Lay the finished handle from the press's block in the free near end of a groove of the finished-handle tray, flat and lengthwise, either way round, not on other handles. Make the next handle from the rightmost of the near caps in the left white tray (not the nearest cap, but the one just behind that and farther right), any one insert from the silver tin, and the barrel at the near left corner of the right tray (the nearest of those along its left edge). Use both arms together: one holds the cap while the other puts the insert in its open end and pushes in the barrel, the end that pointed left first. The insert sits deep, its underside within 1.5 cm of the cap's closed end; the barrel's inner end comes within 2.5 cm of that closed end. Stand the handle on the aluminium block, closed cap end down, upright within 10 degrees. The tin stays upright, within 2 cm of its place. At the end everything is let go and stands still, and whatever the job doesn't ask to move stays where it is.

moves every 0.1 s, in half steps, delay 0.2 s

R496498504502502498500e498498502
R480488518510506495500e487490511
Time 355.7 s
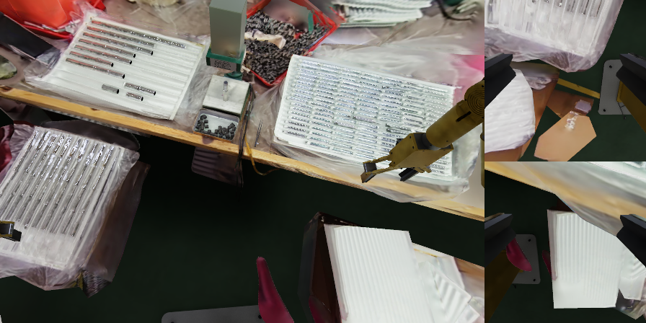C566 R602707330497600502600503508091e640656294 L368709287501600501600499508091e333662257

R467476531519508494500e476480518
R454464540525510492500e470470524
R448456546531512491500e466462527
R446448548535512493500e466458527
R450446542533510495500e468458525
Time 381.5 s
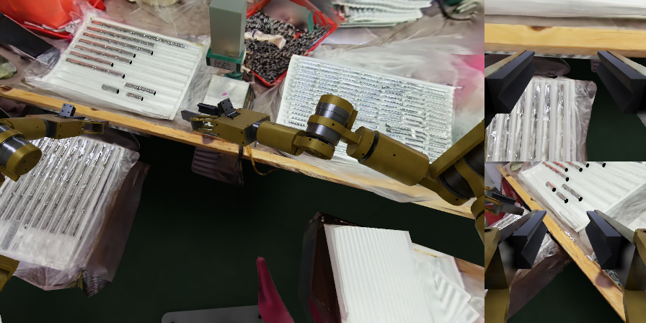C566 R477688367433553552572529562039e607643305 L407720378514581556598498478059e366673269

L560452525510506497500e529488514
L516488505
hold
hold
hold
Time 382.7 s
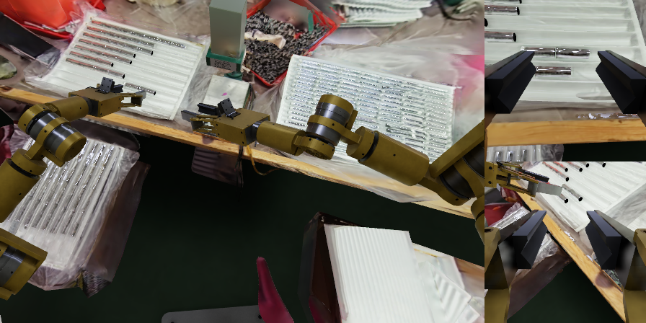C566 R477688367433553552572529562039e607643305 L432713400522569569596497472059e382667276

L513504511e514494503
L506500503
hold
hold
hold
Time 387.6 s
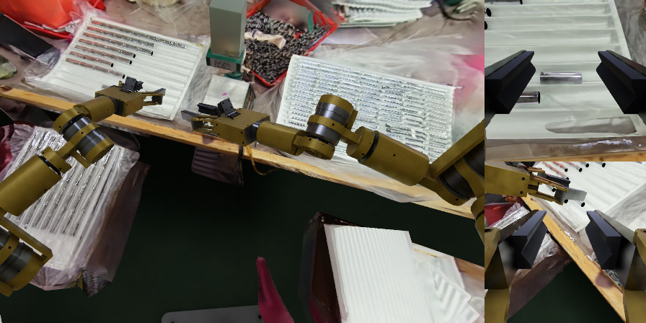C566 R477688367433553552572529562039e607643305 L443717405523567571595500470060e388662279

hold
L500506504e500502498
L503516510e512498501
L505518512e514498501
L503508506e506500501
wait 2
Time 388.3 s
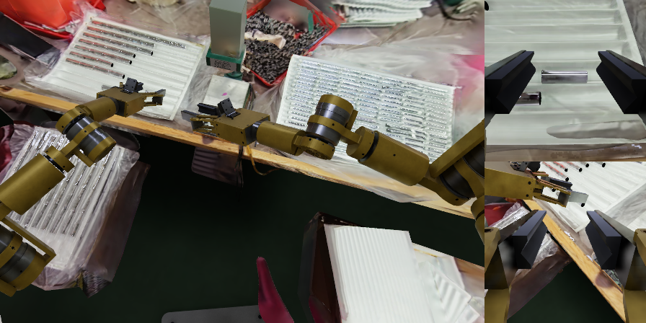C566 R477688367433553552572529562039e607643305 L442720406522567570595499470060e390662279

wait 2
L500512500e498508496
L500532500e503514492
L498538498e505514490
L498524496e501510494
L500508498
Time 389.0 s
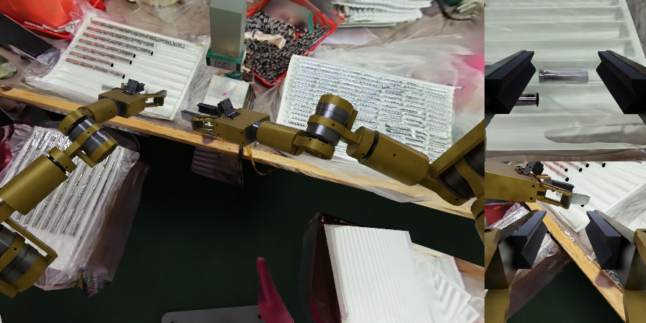C566 R477688367433553552572529562039e607643305 L442723407523567571595499470060e391662278

hold
hold
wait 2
L500500500500498500493
L500500500502498500493
L502500498500500500486
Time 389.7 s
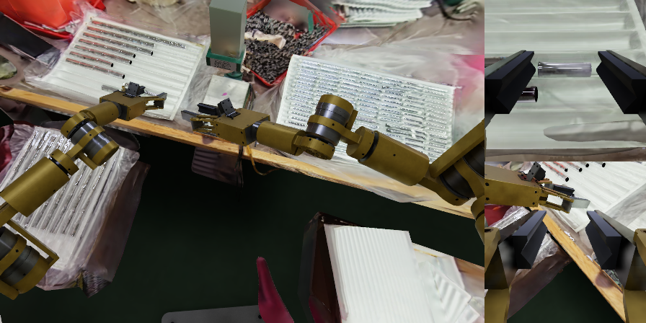C566 R477688367433553552572529562039e607643305 L442725407522567571595500470060e391663278

L500502498500500500486
L500496502502500498486
L498502500500500500486
L498500500500500500493
L502498500500500500493
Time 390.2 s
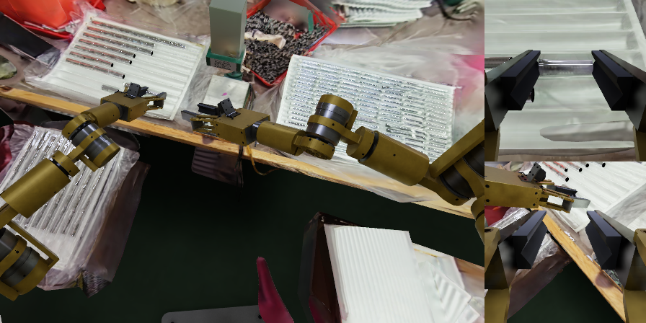C566 R477688367433553552572529562039e607643305 L443725406523567571595500470049e391663278

L500488500500500500493
L500476500
L500468502
L500470502
L500470502
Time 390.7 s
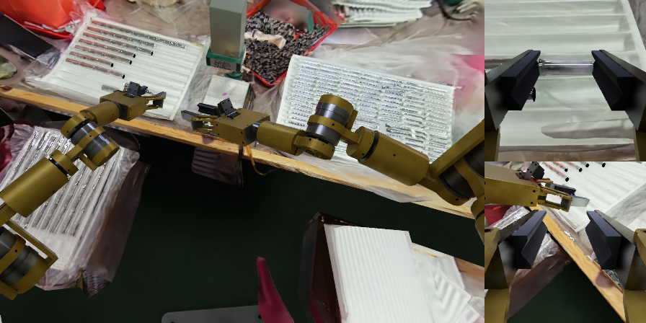C566 R477688367433553552572529562039e607643305 L443723406522567571595500470049e390663278

L500470502
L500472502
L502474498
L503472492
L503472490
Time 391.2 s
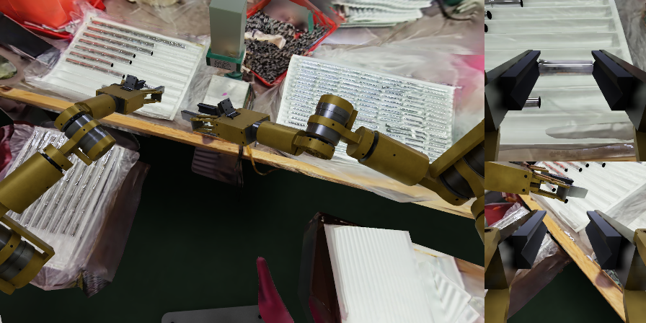C566 R477688367433553552572529562039e607643305 L443716406522567571595500470049e389661279

L503472492
L503472492
L505472492
L503472492
L505472492
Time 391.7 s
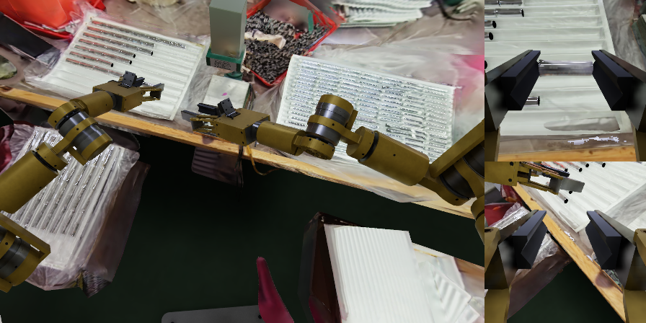C566 R477688367433553552572529562039e607643305 L444709403522567570595500470049e387660280

L502482496
L500494500
hold
hold
hold
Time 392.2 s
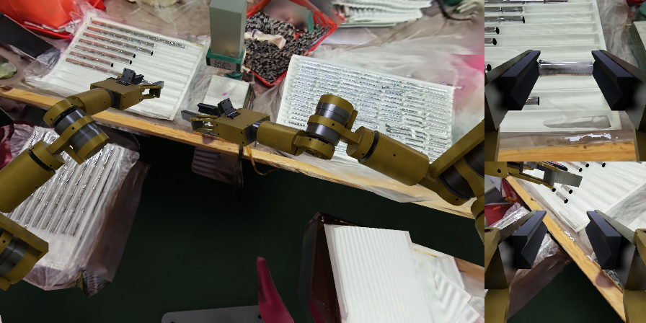C566 R477688367433553552572529562039e607643305 L445705402523567571595500469049e386659280

L502498498500500498490e498502500
L504498498501496492490e494504497
L508500499499494486490e490506497
L512502497498492482490e488508495
L518502496496490474490e484510495
L521502494497488470490e479514492
L521500492495486465490e475518490
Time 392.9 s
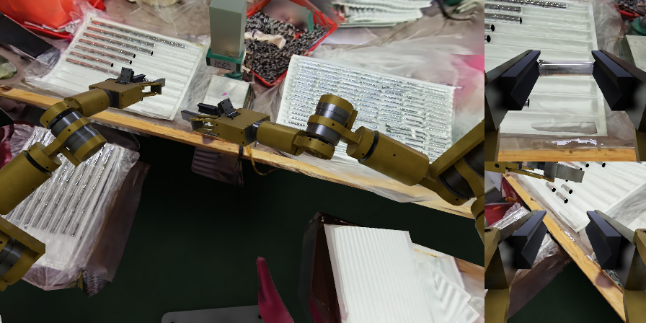C566 R477688367433553552572529562039e607643305 L447703402527564572596487475049e384660280

L525500486493486461490e471518487
L525500484492486457490e469520485
L524500480488486455490e467520483
L524498474486484453490e467520483
L527496470484486452490e465520481
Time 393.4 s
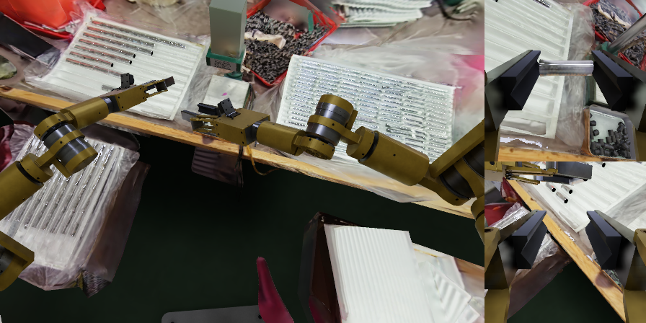C566 R477688367433553552572529562039e607643305 L455702399540556572586450490049e377665277

L527498466482488452490e465518481
L525494466480488450490e463516481
L523494462480490452490e464516479
L521492460478490454490e466516479
L522494458476490456490e470514479
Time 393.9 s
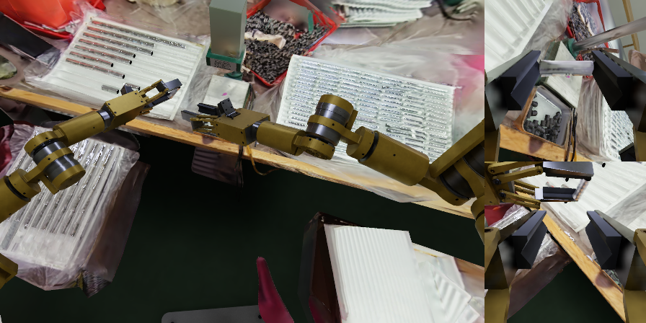C566 R477688367433553552572529562039e607643305 L463699391556545570553416512049e368669272

L518492459477492458490e470512479
L516492459477494460490e470510479
L511494461477496466490e473508482
L511492465480498470490e477508484
L509492471482496474490e481506486
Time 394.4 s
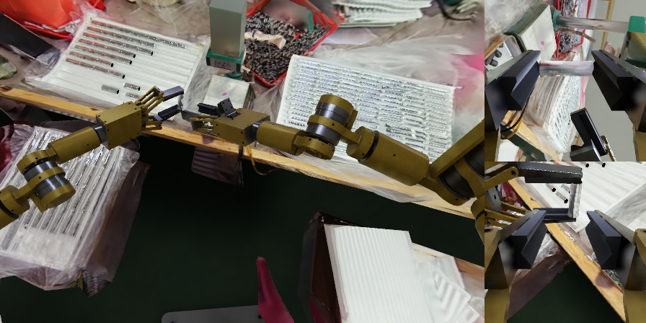C566 R477688367433553552572529562039e607643305 L469695380567534566514407535049e360672267

L506496474486498481490e485504489
L506496480489500485490e489504491
L501498490493498491490e493502493
L500500496e496502498
hold
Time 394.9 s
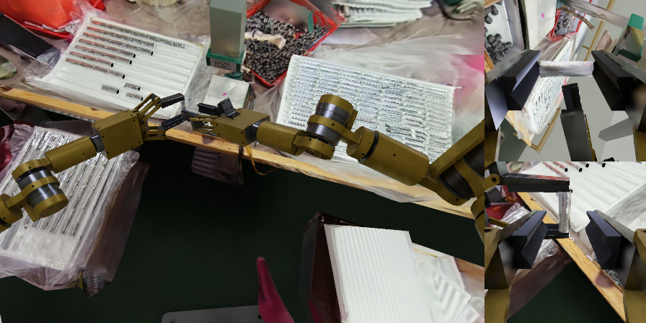C566 R477688367433553552572529562039e607643305 L471693374572529563495412547049e356673264

hold
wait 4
R485502513e482504498
R457508532e450508496
R451512530e442508495
R471506510e470504497
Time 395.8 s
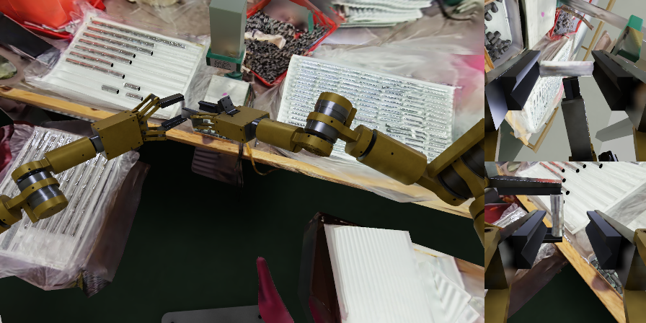C566 R476689371434554553573528562039e605643305 L471693374572529563494413548049e356674264

R490502497
hold
hold
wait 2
R498498498502500500490
R496498498500500500490
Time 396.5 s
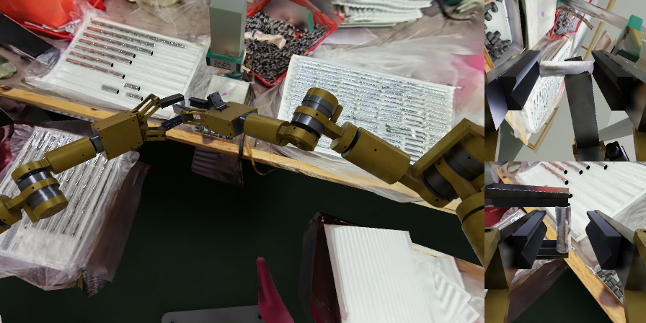C566 R471690373434554552573529562039e599644305 L471693374572529563494413548049e356674264

R498500498500500500480
R498498500500500500480
R500500500500500500483
R500498500500500500487
R500500500500500500492
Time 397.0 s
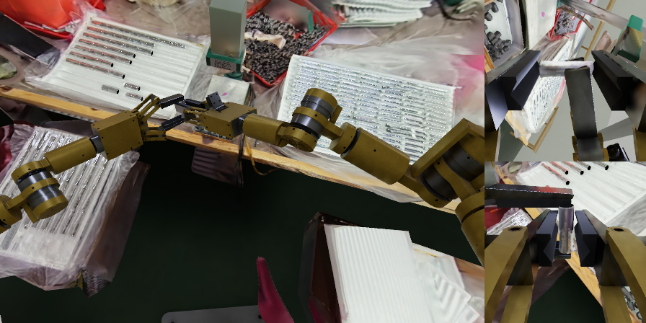C566 R470690373434554552573529562016e599644305 L471693374572529563493413548049e356674264

R500500502502500500492 L500498500502500500515
R500500500500500500492 L500498500502500500515
L500502498500500500512
hold
hold
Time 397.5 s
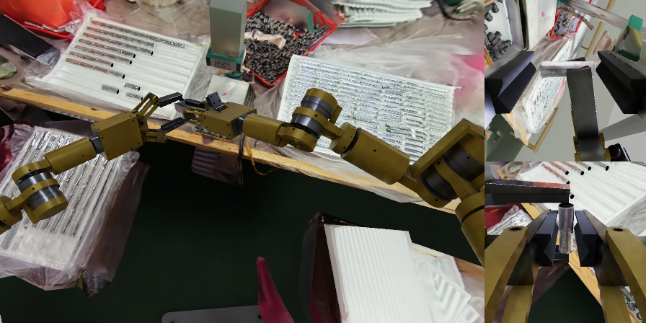C566 R470690373434553552573529562016e599644305 L471693373572529563493412548061e356674264

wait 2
L497500494
L493498487
L491500487
L489500489
L491500489
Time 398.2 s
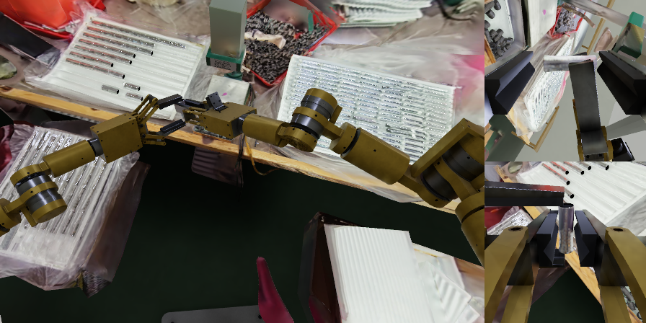C566 R470690373434554552573529562016e599644305 L471693371573529562494412547062e355675262

L493500489
L493502491
L495500494
L495500494
L495500494
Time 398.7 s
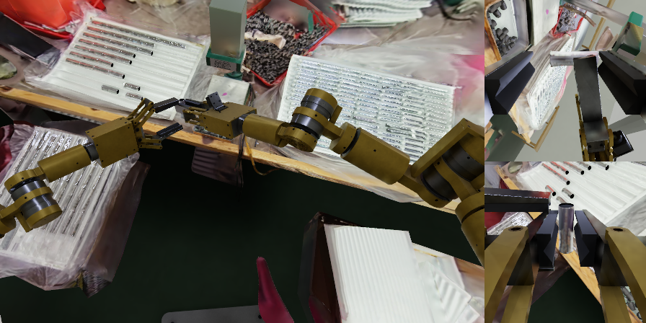C566 R470690373434554552573529562016e599644305 L469693369573529562494412547062e353676260

L495500494
L495502494
L497502494
L498500496
L498500496
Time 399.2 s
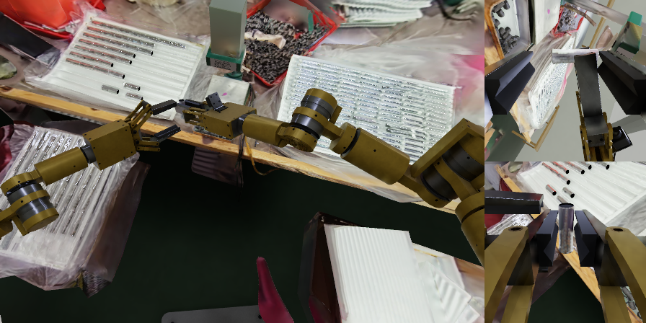C566 R470690372434554552572529562016e599644305 L468693367573529562494412547062e352676259

L496500496
L496500496
L496500498
L496500498
L496500496
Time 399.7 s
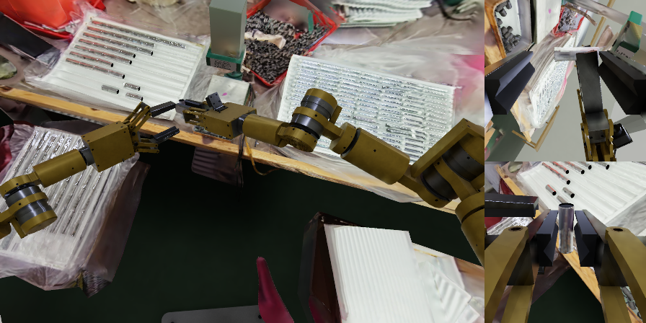C566 R470690372434554552572529562016e599644305 L467693366573529562494412547062e351677258

L496500496
L496500496
L496500498
L498500498532514527471
L498500500564526556471
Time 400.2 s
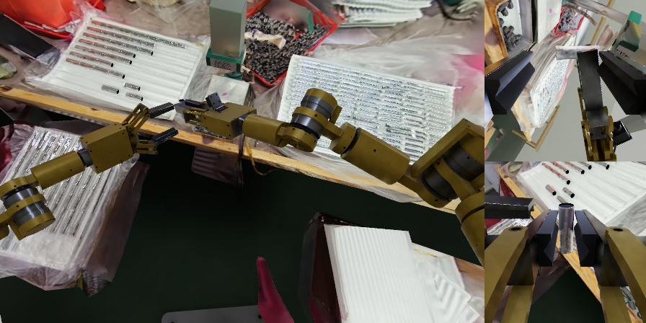C566 R470690372434554552572529562016e599644305 L466693365573529562494412547062e350676258

L494502503571528564480
L496500504573530564500
L496498504575530565500
L496500504573528562500
L496500502571528562500
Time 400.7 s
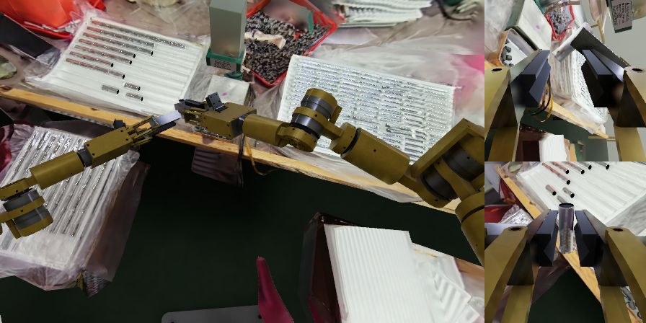C566 R470690372434554552572529562016e599644305 L467693364573529562546412486031e345669261

L496500502573528562500
L496498504541516536500
L498502502505502506500
hold
hold
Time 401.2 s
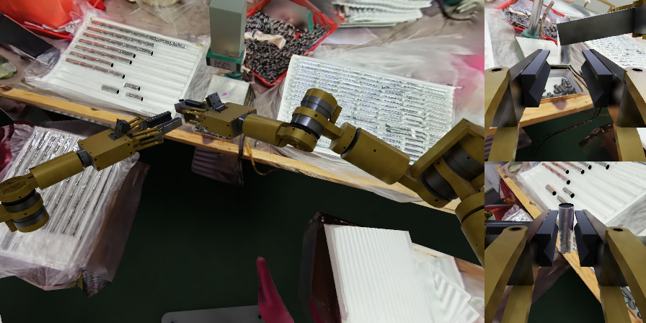C566 R470690372434554552572529562016e599644305 L466693365573529562568462438031e343664263

hold
L513506513e515504509
L537518537e548510524
L545516538e556512527
L529506516e531506515
L512498501
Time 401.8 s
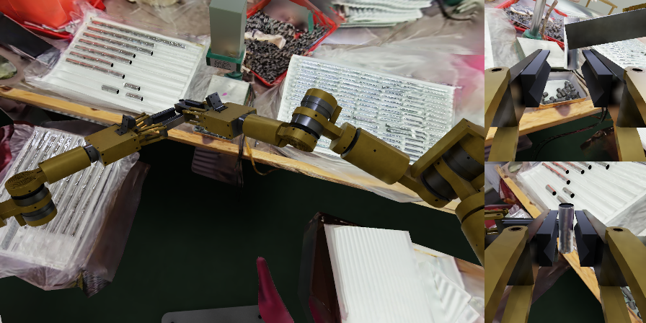C566 R470690372434554552573529562016e599644305 L469695370572529563569461439031e347665266

hold
hold
hold
L500500500500500500468
L500500500500500500468
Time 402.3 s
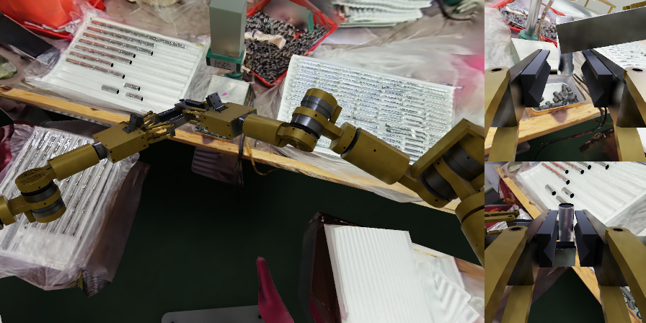C566 R470690373434554552573529562016e599644305 L472695371573529562568461438031e351665267

L500500500500500500480
L500500500500500500485
L502500500500500500485
L500500500500500500485
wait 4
R500500500500500500514
R500500500500500500510
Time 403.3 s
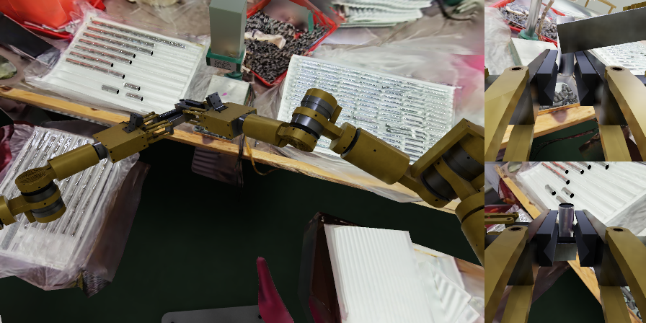C566 R470690373434554552573529562016e599644305 L472695371573529562568461438016e351665267

R500500500500500500507
hold
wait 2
R508494495
R515488487
R521486488
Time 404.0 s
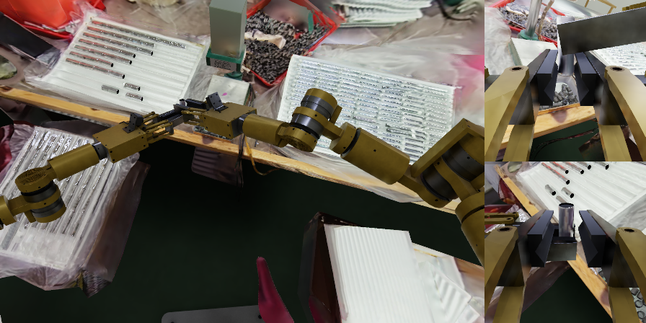C566 R470690372434554552572529562025e599644305 L472695371573529562568461438016e351665267

R521484488
R521484488
R519484490
R519484490502500500493
R519482490502500500493
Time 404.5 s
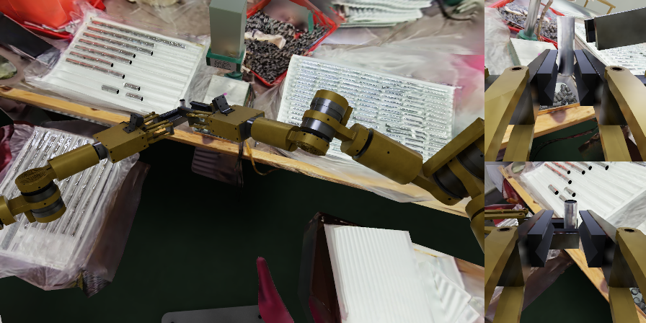C566 R474686368433554552572530562025e604642305 L473695370573529562568461438016e351665267

R519482490500500500495
R512486495
R506494501
R500498500
hold
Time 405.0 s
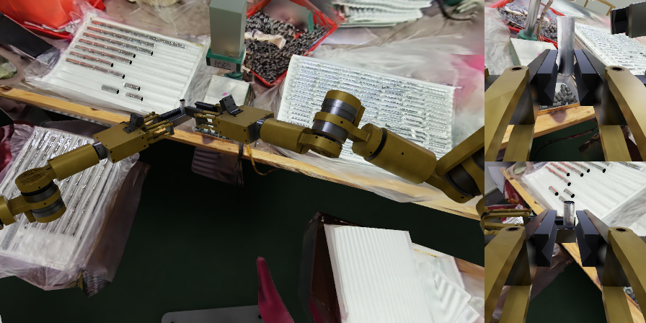C566 R478682366433553552572529563018e608641306 L473695370573529562568461438016e351665267

hold
R508520497499502494500e496500500
R533570489494508479500e486502499
R564616479491514465500e476506498
R587632473491518459500e472508498
R598620476494520457500e470508497
R590588482497516464500e472506498
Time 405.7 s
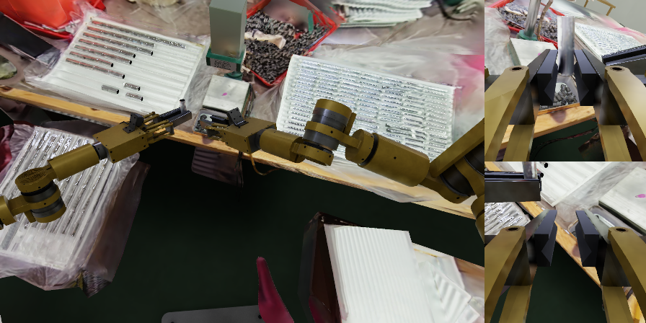C566 R490700364450567555582518554018e605641306 L473695370573529562568461438015e351665267

R557548487500510478500e484504499
R521516494501504492500e492502499
hold
hold
hold
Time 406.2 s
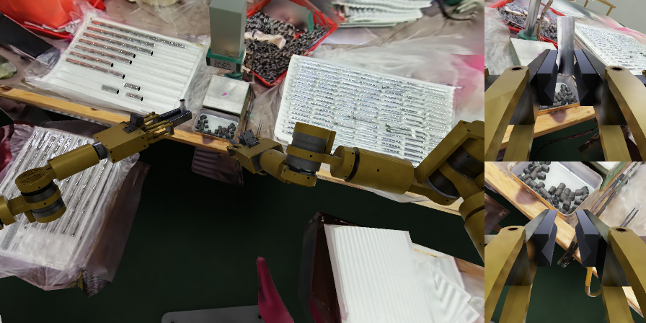C566 R506716361472577557589499545018e600642305 L473695370573529562568461438015e351665267

hold
R493500507e494502499
R482502525502504502500e480506496
R466506543502508504500e462510493
R457514555502510504500e445512489
R459524561502512504500e437514485
R461532555502510502500e433514480
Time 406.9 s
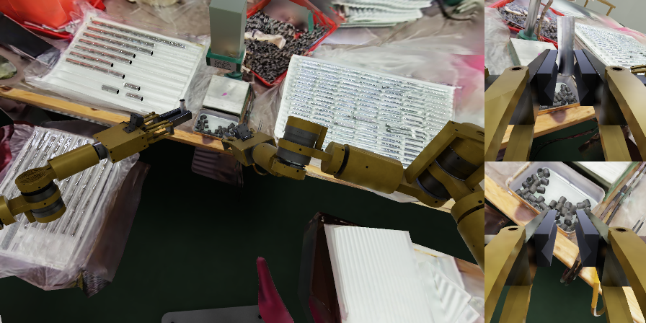C566 R502717368473576560591500541018e595644304 L473695370573529562568461438016e351665267

R468538541502510500500e436514478
R479540532500508498500e442512477
R486536519498506496500e454508480
R491524507e469504487
R492510497e490502495
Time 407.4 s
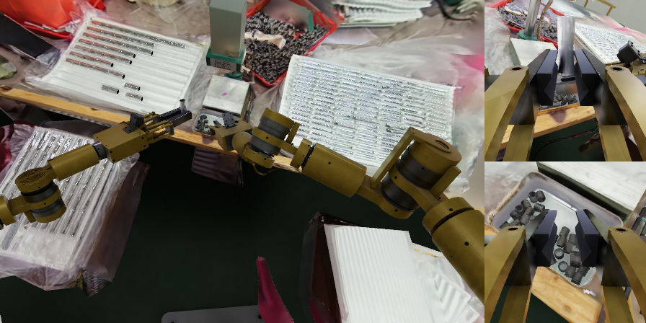C566 R494725381478574563595500533018e580647300 L473695370573529562568461438016e351665267

hold
hold
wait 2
R500508502e498504498
R500522504e495510494
R500528504e493510493
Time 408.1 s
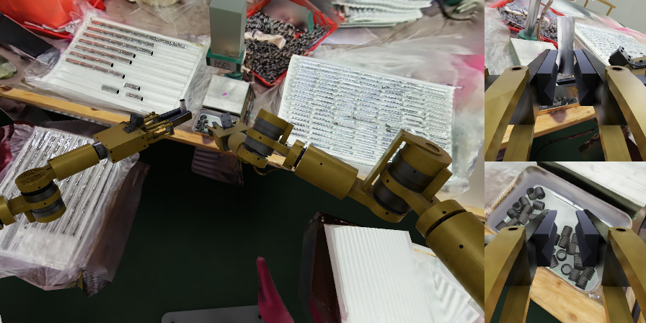C566 R493727382479575563595500532018e576647298 L473695370573529562568461438016e351665267

R500516500e496504496
R498504498
hold
hold
hold
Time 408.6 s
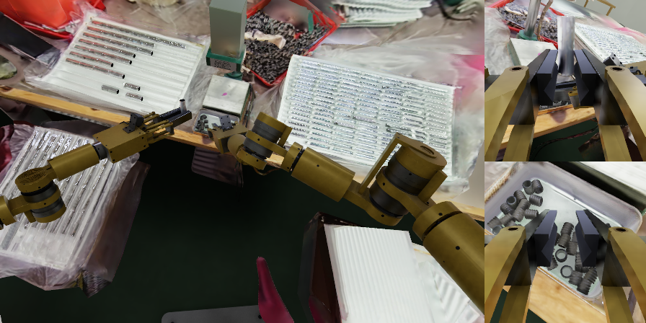C566 R493731382479575563595500532018e575649297 L473695370573529562568461438016e351665267

hold
R500500500500500500494
R502500500500500500494
R500500500500500500491
R500500500500500500493
R500500500500500500495
R500500500500500500495
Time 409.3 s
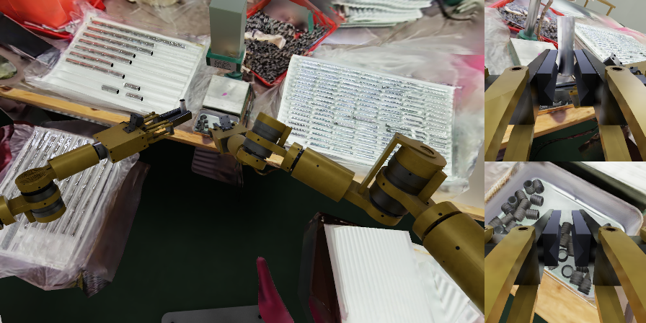C566 R493731382479575563595500532010e575649297 L473695370573529562568461438016e351665267

R500500500500500500495
R500488500500500500504
R500476500
R500470502
R502470504
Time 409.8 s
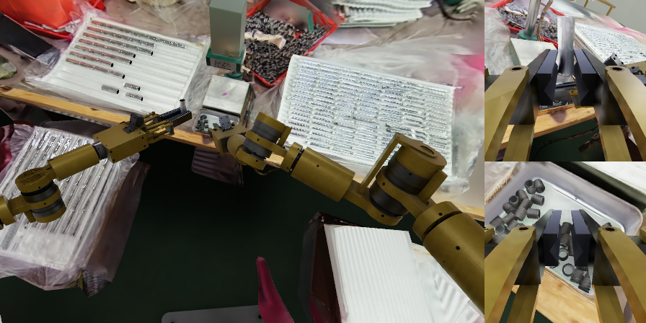C566 R493730381479575563595500532009e575648297 L473695370573529562568461438016e351665267

R502480502
R500492502
hold
hold
hold
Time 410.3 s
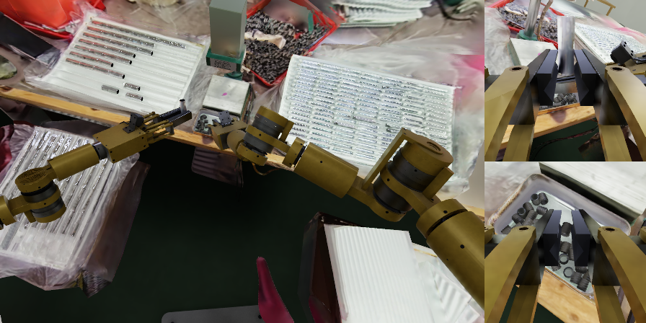C566 R493725382479575563595499532009e576646298 L473695370573529562568461438016e351665267

hold
R498488498e504498502
R494456496502500502500e509488507
R491418491506500504500e517474515
R495386486510500505500e524462520
R500368478512500505500e528454522
R509364471512498505500e530452521
R517368469512498503500e531452519
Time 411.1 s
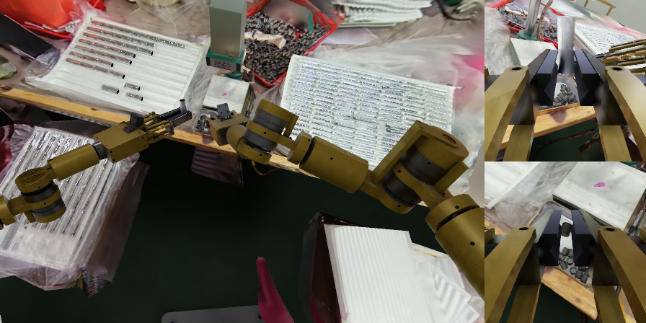C566 R492707378477572566595501532009e579640301 L473695370573529562568461438016e351665267

R526386472512500501500e527456514
R524412476512500501500e521466510
R515448487508500503500e515480507
R506478497e508490503
R502496500
